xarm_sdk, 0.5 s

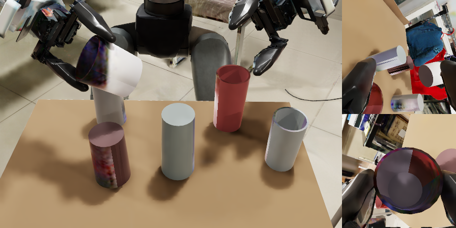R 375 -130 100, 66 66 -35, 17 -59 -79, 67. L 353 91 103, 76 -59 -26, -12 -53 84, 73. Camera 806 -57 374, -75 5 -66, 8 100 -1
right.set_servo_cartesian([375.3, -130.0, 100.4, -113.9, -29.8, -32.4])
right.set_gripper_position(755)
left.set_servo_cartesian([353.4, 90.8, 103.0, 107.2, -28.4, 43.8])
left.set_gripper_position(830)

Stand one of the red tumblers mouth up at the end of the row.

right.set_servo_cartesian([335.2, -199.3, 88.9, -137.7, -44.6, -15.5])
right.set_gripper_position(294)
left.set_servo_cartesian([363.3, 120.0, 77.9, 126.9, -42.9, 27.0])
left.set_gripper_position(850)
